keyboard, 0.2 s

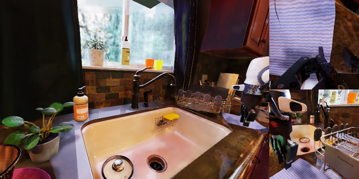R 627 257 546, 7 100 5, -48 8 -87, 40. Camera 281, 1 20 98, 100 -7 0

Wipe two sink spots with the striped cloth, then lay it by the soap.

> f3
